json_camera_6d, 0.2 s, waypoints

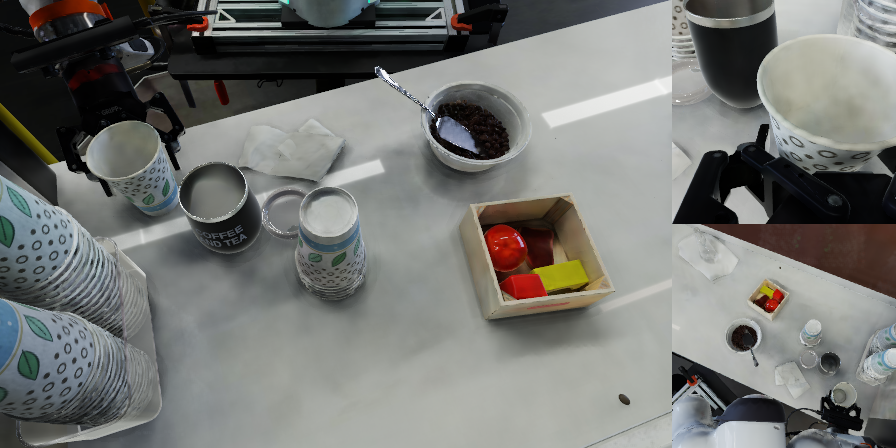R -254 -53 577, 40 91 8, -89 41 -20, 83. Camera 532, -2 -46 -89
{"arm": {"position": [-0.254, -0.053, 0.577], "rotation": [0.217, -0.004, -0.976, -0.891, 0.408, -0.199], "gripper": 0.083}}

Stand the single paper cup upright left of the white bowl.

{"arm": {"position": [-0.252, -0.055, 0.577], "rotation": [0.217, -0.003, -0.976, -0.890, 0.411, -0.199], "gripper": 0.084}}
